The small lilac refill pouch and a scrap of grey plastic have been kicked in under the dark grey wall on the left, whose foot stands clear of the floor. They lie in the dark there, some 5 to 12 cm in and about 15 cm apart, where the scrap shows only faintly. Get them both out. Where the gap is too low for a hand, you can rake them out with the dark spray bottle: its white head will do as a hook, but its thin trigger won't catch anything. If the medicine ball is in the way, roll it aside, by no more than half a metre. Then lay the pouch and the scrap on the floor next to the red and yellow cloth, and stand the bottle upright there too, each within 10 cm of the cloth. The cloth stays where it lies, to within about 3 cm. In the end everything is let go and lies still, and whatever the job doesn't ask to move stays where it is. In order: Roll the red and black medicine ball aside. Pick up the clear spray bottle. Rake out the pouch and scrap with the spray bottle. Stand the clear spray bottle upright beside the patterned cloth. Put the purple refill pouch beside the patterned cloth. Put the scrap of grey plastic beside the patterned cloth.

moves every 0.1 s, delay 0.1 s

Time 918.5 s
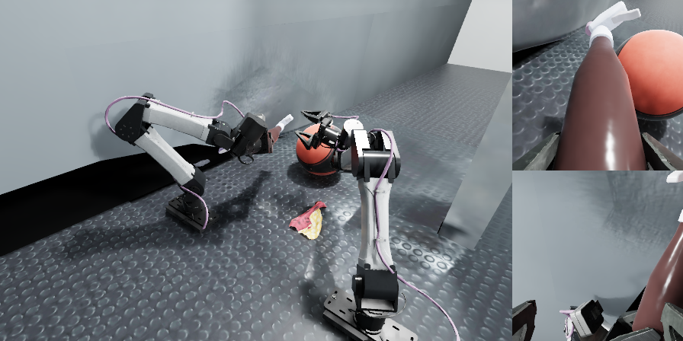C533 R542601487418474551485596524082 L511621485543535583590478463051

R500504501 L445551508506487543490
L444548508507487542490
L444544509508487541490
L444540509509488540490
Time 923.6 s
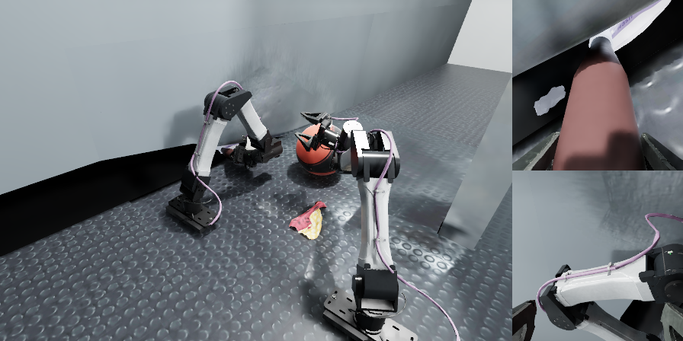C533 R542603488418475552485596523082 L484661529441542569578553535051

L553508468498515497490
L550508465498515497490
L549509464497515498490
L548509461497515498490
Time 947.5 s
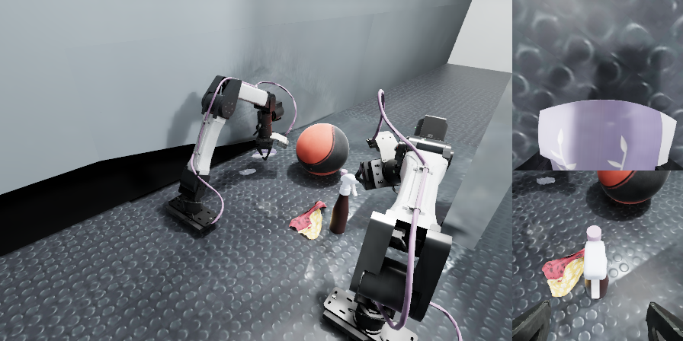C533 R578606410479561576596501526063 L515656521505600498485499401042

L508496427502482498500
L515502428501482498500
L520505429500481498500
L525507430501481498500
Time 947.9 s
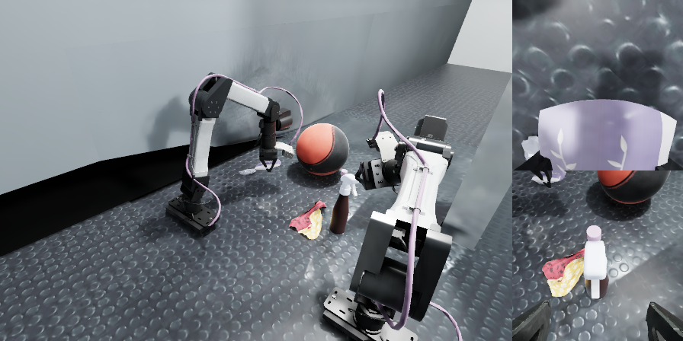C533 R578606410479561576596501526063 L519655494506600499495499400042

L527508430501482498500
L526511434501484497500
L525513439501485497500
L519521453500488497500
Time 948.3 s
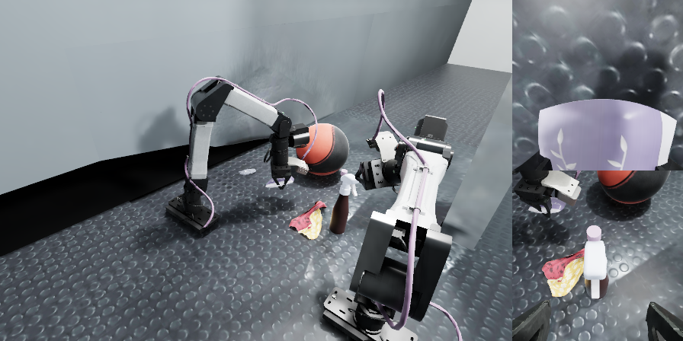C533 R578606410479561576596501526063 L528658469507600499504499400042

L515528464500491498500
L505537480500494500500
L499539490501496502500
L496531497501497502500
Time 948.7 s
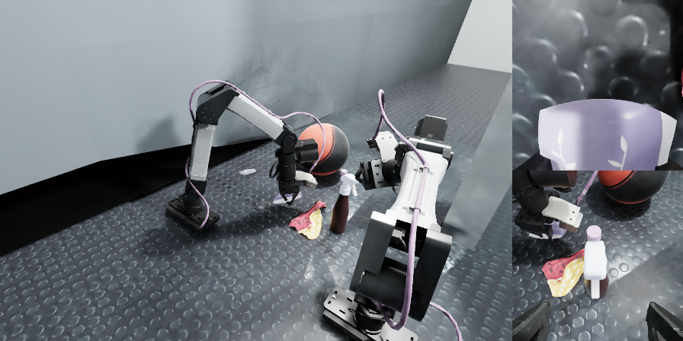C533 R578606410479561576596501526063 L532666456508600499509498400042

L496524500501498502500
L496519500
L495518500
L494514500501500502536
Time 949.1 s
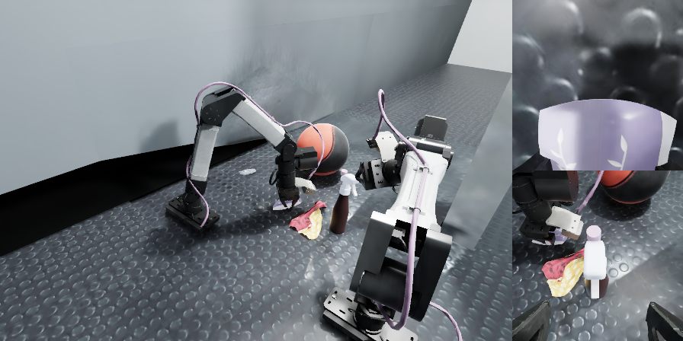C533 R578606410479561576596501526063 L533670456508600499510498401042

L494511500501500502536
L494509500501500502521
L493510500
L492503500501500503500
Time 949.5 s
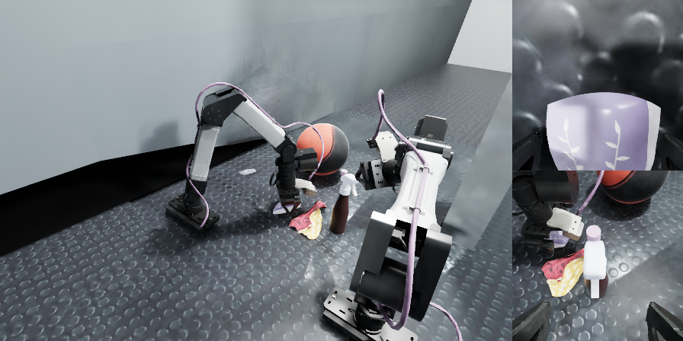C533 R578606410479561576596501526063 L533671456509600499510498401077

L491497500501500503500
L487481504501499503500
L485466507501498502500
L477456522502493498500
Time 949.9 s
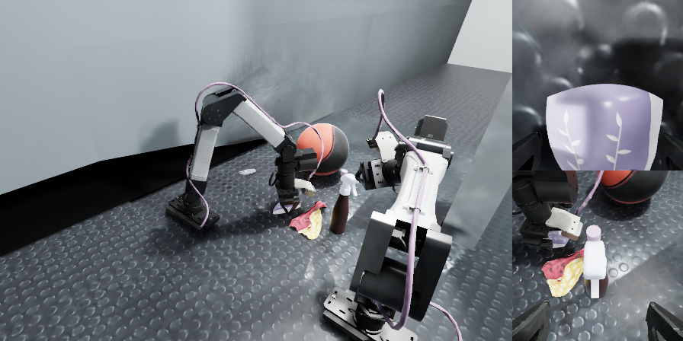C533 R578606410479561576596501526063 L531670456507600499510499401077

L470453536503489495500
L456462552503484496495
L446473556503483498495
L442480557503483499495
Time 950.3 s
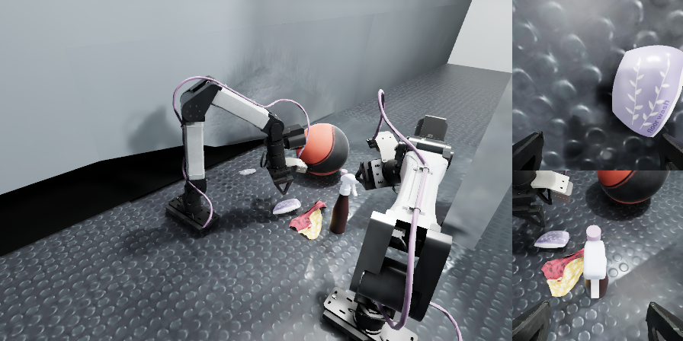C533 R578606410479561576596501526063 L524655469516599503525499403074

L443480556503484498500
L446480556503485496500
L447481555502487496500
L449485552502488496500
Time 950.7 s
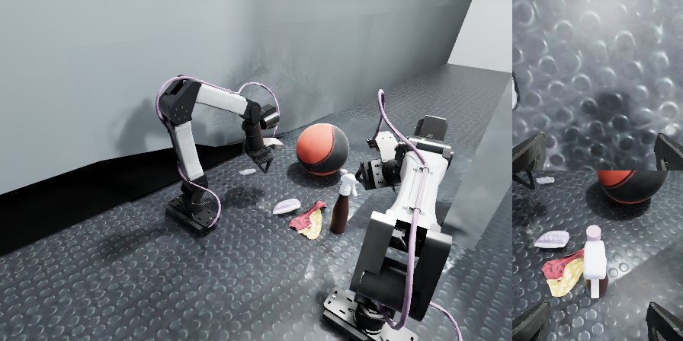C533 R578606410479561576596501526063 L506647490518598512548502412071

L453485549501490495500
L467491543502493494500
L479497538503496494500
L494513525501500495500
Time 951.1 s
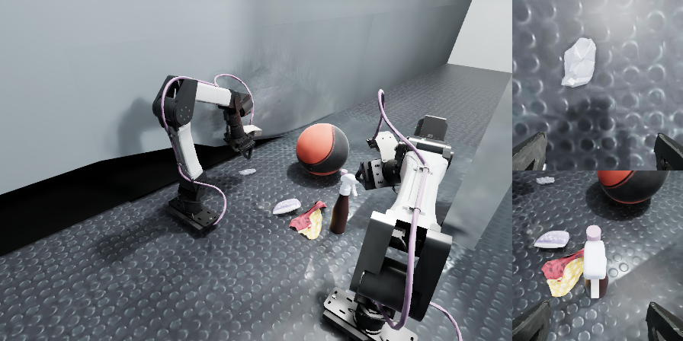C533 R578606410479561576596501526063 L489644507519597517563501423071

L504523518501502496500
L507521512501503497500
L506518508501503497500
L504510506501502498500
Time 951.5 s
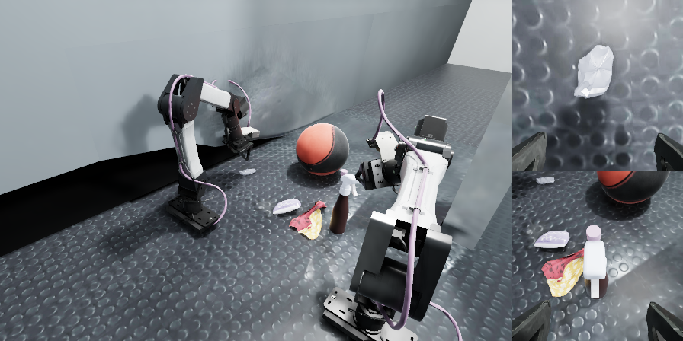C533 R578606410479561576596501526063 L489649512520596517563500423071

L503506504
L501504501
L500505500
L500505499
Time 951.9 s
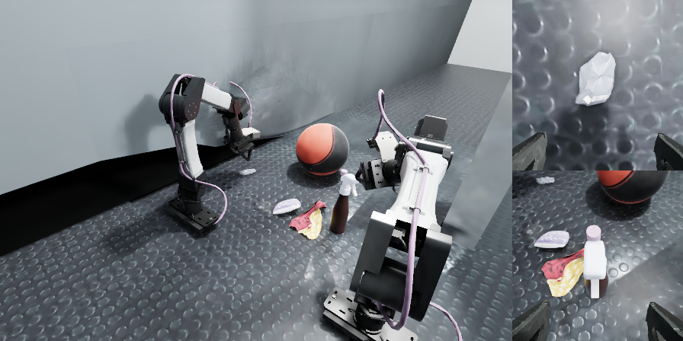C533 R578606410479561576596501526063 L490650513521596518563500422071

L500505499
L499504499
L500503500
hold
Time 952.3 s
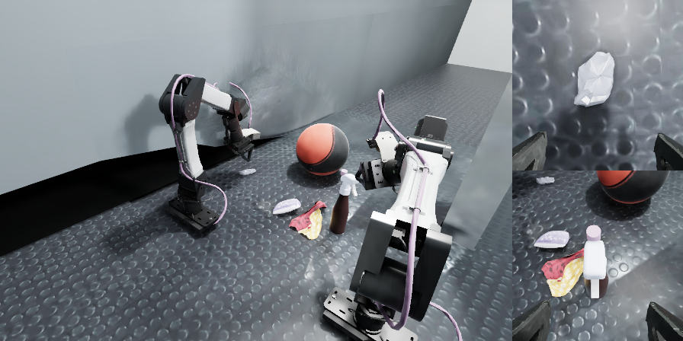C533 R578606410479561576596501526063 L490651513522596517562500422071

hold
hold
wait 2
L502505504501502500500
L504510508502504500500
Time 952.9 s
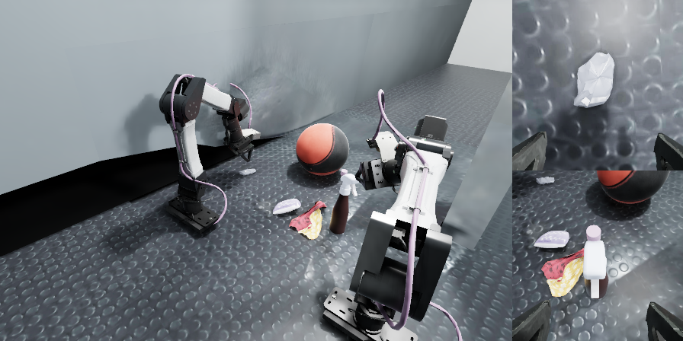C533 R578606410479561576596501526063 L490651513522596517562500422071

L508523513501507502500
L512533517500509503500
L513536517500508503500
L513532517501506501500
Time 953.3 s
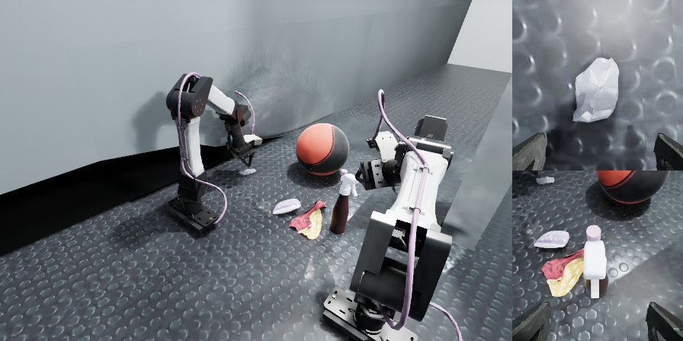C533 R578606410479561576596501526063 L492663516520597511557498418071

L513523515504504500500
L512519513504502499500
L509514507503502499500
L506513502501501500500
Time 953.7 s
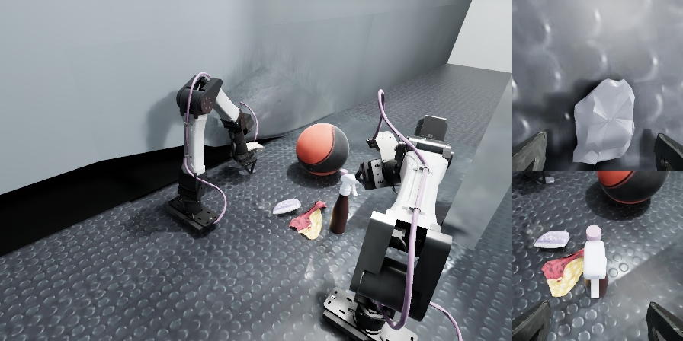C533 R578606410479561576596501526063 L494671519520597512555499417071

L505510500
L505509500
L504509500
L503510499
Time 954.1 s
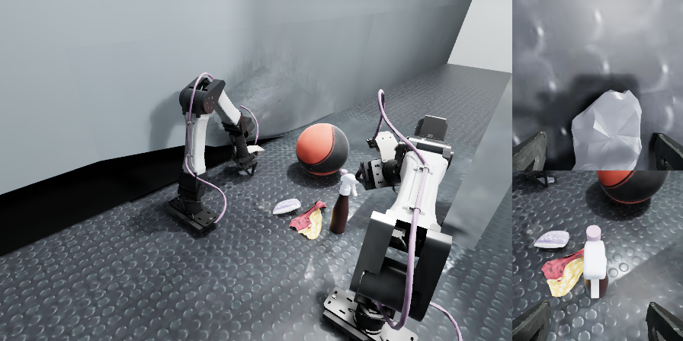C533 R578606410479561576596501526063 L494673520520597512555499416071

L503511498500501501492
L502514497499501501492
L501514497499501502484
L500514496499501503484
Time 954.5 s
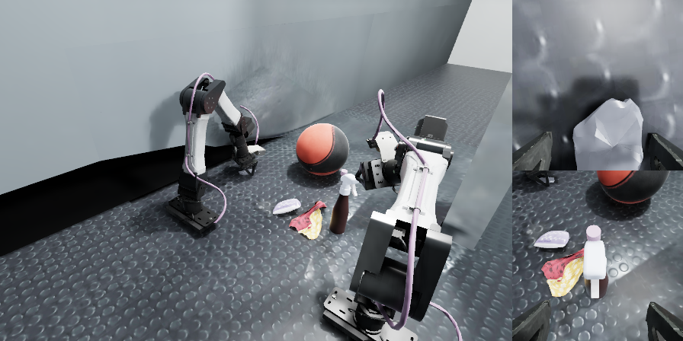C533 R578606410479561576596501526063 L495673521522597514555500416061

L499514495498500503484
L497514494498500504484
L496514492497500504484
L496514492497500504484
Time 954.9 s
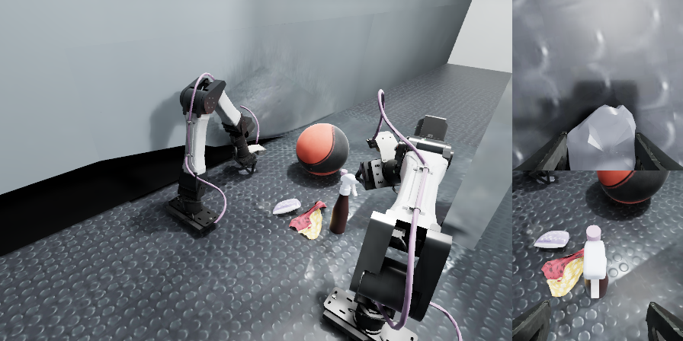C533 R578606410479561576596501526063 L496673521524596515554500416043

L495508491497500505492
L494501491497500505492
L494483489497500505492
L494465486497500504490
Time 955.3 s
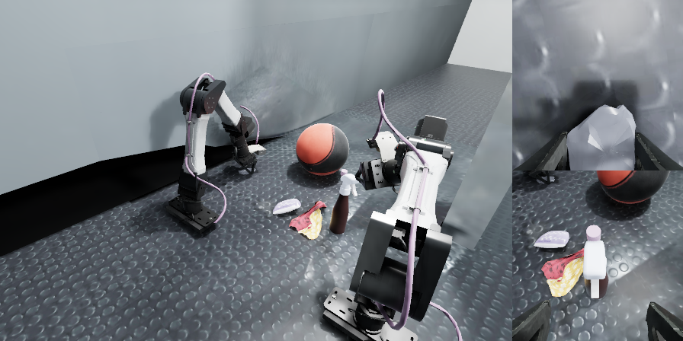C533 R578606410479561576596501526063 L496673521523596514554500416043

L496452484498500504490
L501443489
L502454490501499502490
L499468489499498502490
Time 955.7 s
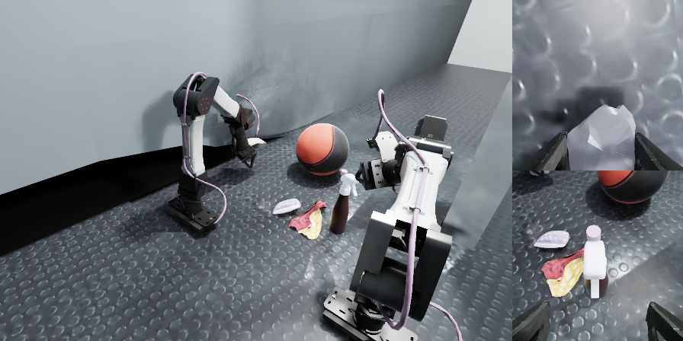C533 R578606410479561576596501526063 L496662518522597513553499415043

L497483490498498503490
L498488494499498502490
L500488499
L502488501
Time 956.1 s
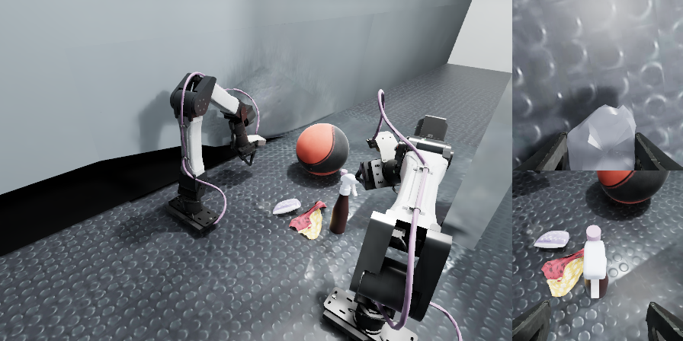C533 R578606410479561576596501526063 L495659515520598510554497416043

L503487502503499500490
L503487503503499500490
L503489503503499500490
L501493503
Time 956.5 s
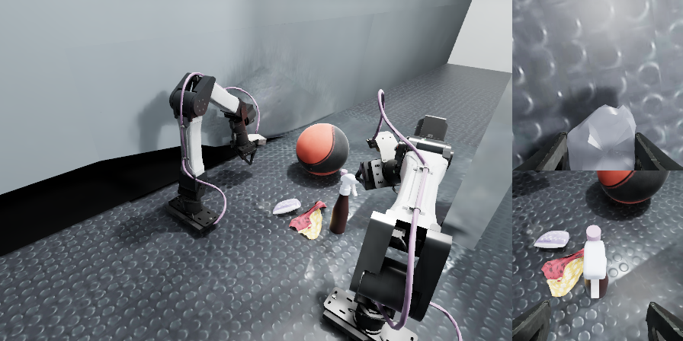C533 R578606410479561576596501526063 L495657515520597511554498416043

hold
hold
hold
hold
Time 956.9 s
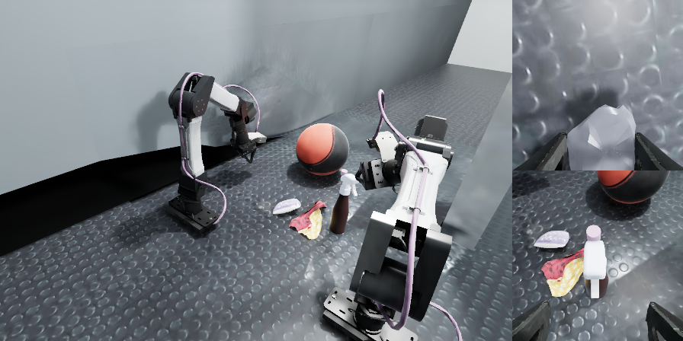C533 R578606410479561576596501526063 L495656515519597512555500417043

hold
L502500493500497500505
L504501486500494500500
L509502465500491500500
L510506446499489500500
L512508433498487500500
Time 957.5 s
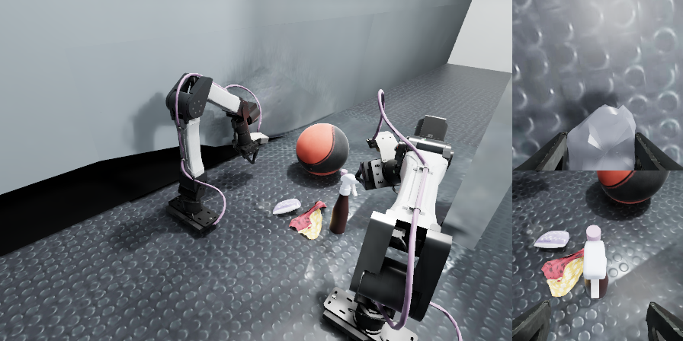C533 R578606410479561576596501526063 L498655509519597514558500418043

L512508431499485500500
L513508431499483500500
L512509431499482500500
L511510432499481500500
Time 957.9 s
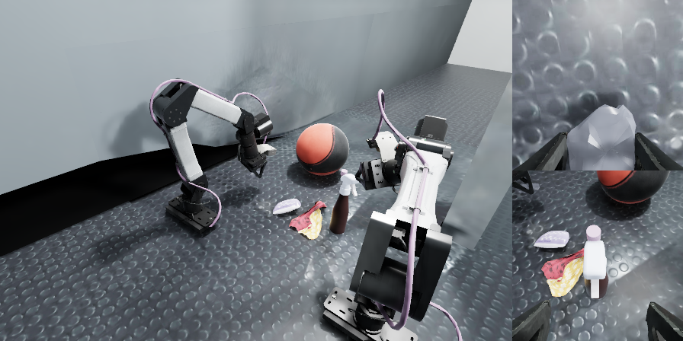C533 R578606410479561576596501526063 L505655483520597514561499421043

L509510433499481501500
L509510433499481501500
L510510434499482501500
L511514439500484501500
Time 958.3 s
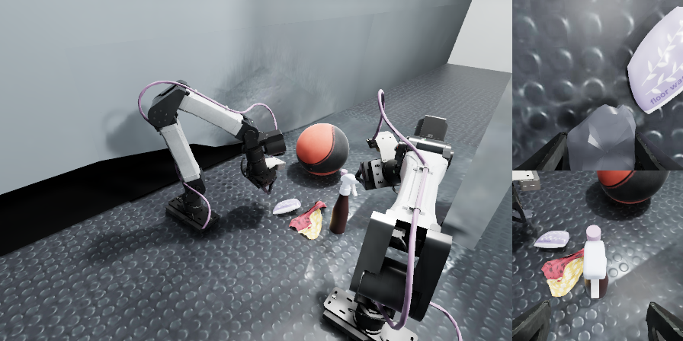C533 R578606410479561576596501526063 L511656457521597513566496425043

L515516444500486500500
L515522459501489499500
L515528470501492498500
L509532485502494499500
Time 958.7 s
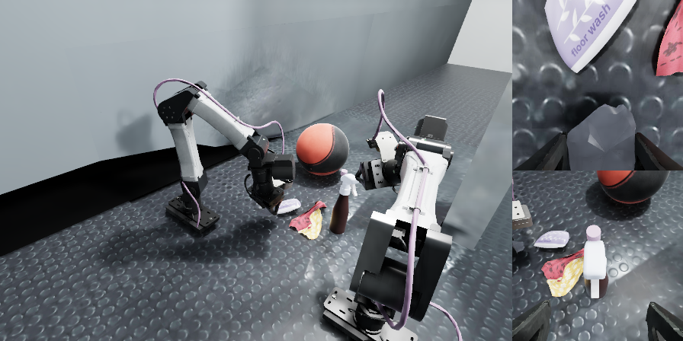C533 R578606410479561576596501526063 L515661437519597513569496428043

L505532495502496500500
L499528502503498501500
L493525506503499503500
L492521506503499503500
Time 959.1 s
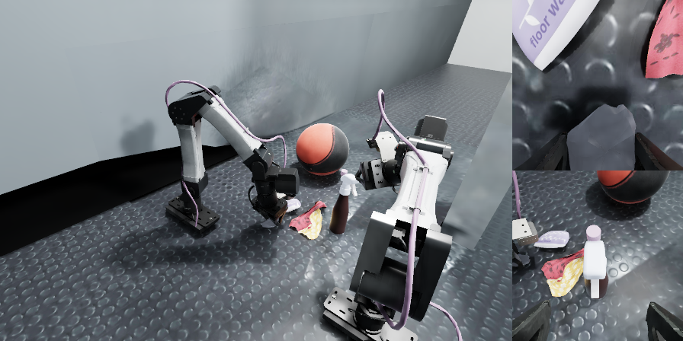C533 R578606410479561576596501526063 L518668433519597513572495430043

L493519506503499503500
L493516506503499503518
L492514506503500503518
L492512506503500503511
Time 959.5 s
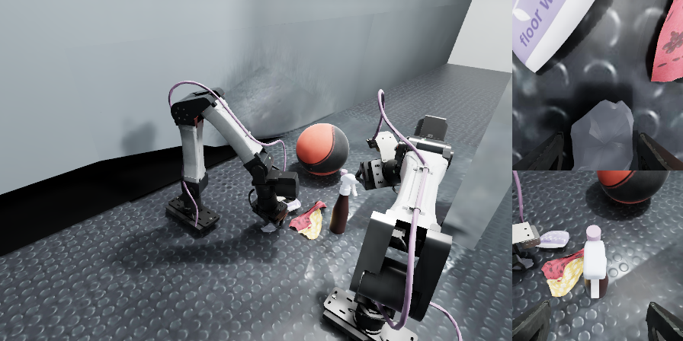C533 R578606410479561576596501526063 L518670433519597513572495431054

L491511506503500503500
L490504506503500504500
L488497505504500504500
L487476502503500504500
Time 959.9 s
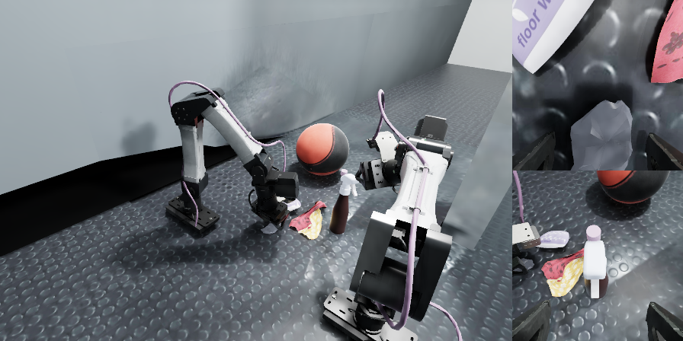C533 R578606410479561576596501526063 L518671433519597513572495431060

L487456500503500503500
L490439498
L488437499
L483454503503499505500
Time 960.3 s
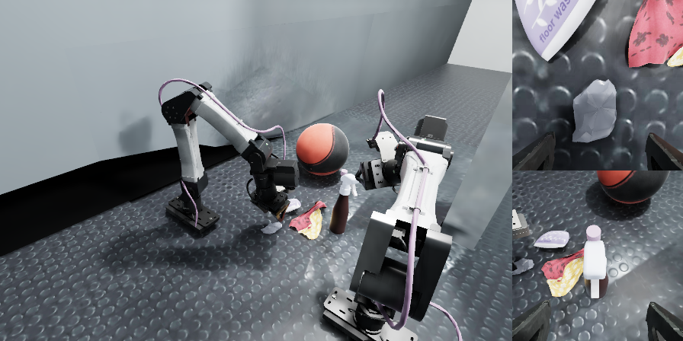C533 R578606410479561576596501526063 L518657431522597512571493430060

L480471506504498507500
L481488508504499507500
L486495506504499506500
L491497505503499503500
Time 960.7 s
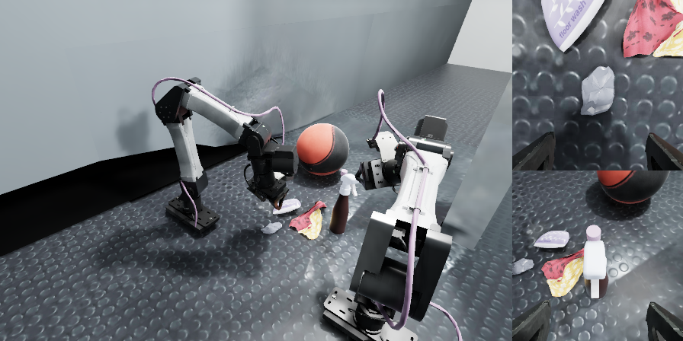C533 R578606410479561576596501526063 L515647431519597513572496430060

L496497504
L498497504
L499497503
L499497503
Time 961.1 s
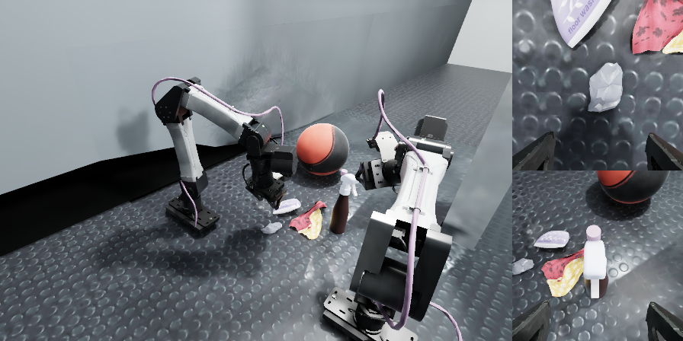C533 R578606410479561576596501526063 L513647431517597515572498431060

L500498502
hold
hold
hold
